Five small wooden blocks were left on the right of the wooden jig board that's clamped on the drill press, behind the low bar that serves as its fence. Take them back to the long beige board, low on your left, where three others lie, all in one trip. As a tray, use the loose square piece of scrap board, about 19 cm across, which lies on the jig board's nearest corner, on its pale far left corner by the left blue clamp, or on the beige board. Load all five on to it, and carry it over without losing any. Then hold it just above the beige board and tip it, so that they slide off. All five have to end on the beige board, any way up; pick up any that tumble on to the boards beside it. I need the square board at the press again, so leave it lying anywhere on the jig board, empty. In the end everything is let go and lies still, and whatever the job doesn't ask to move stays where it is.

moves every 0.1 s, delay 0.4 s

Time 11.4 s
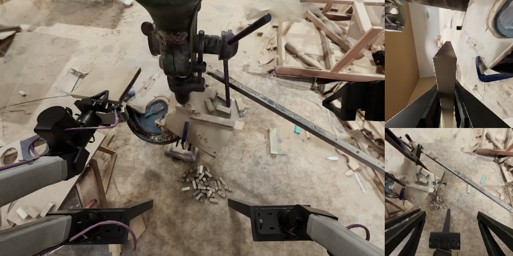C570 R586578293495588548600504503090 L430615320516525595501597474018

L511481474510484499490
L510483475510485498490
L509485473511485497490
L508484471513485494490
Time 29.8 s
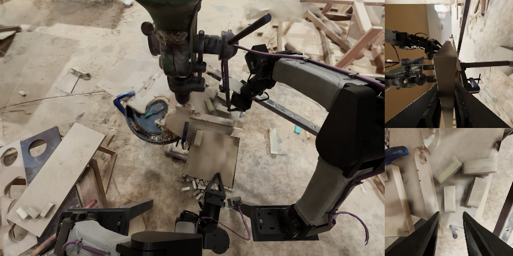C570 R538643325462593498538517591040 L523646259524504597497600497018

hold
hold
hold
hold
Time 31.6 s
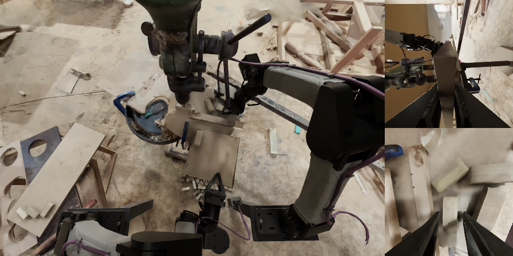C570 R534651326457590498534519592040 L523646259524504597497600497018

R500505497499501499462
R500503498500501499464
R500503499500500499477
R501503498499500499477
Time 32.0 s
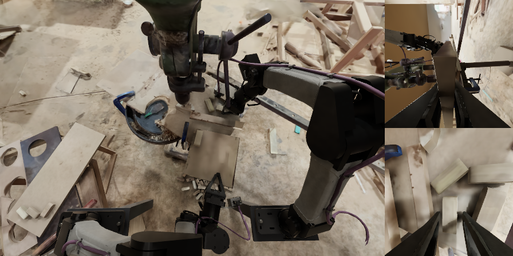C570 R534652325457590498534519592037 L523646259524504597497600497018

R502490494497499499477
R502477491495499499490
R506462496499498504490
R510447503504497508490
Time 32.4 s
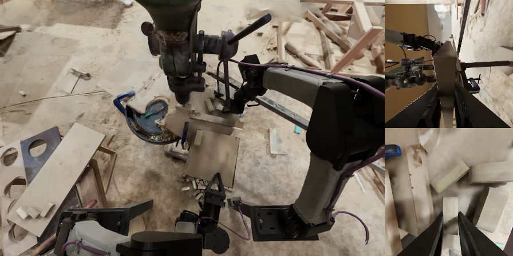C570 R534652325457590498535519592024 L523646259524504597497600497018

R521443506510499512490
R531440506514501513490
R532446503514501512490
R526459491514499510490
R519468482515497508490
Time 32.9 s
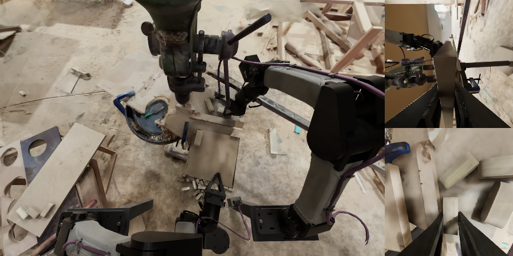C570 R535649322456590492534524591024 L523646259524504597497600497018

R508474470513496504490
R500473470513497502490
R495474473513498500490
R495477483512498500490
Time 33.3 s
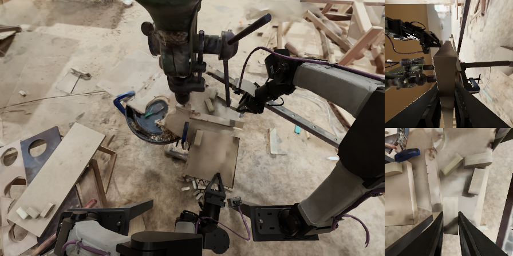C570 R546639319449586501536520591024 L523646259524504597497600497018

R488481484509499497490
R482484484507501495490
R478486479506502493490
R472486484506500494490
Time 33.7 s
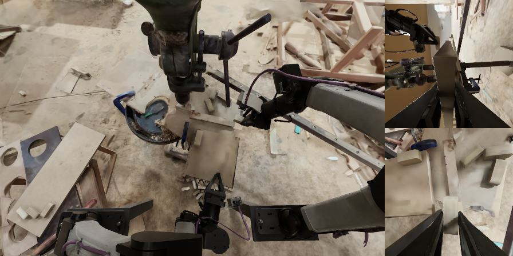C570 R547637305449586504533516593024 L523646259524504597497600497018

R469487492506500494490
R465489497507499495490
R473489501506500497490
R475492504506500498490
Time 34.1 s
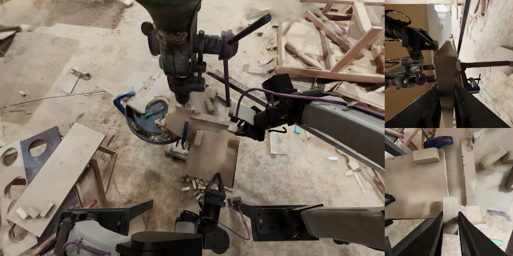C570 R540636295454589503531513594024 L523646259524504597497600497018

R477495506506500499490
R476498508507500500490
R479497508506499501490
R486499511506501501490
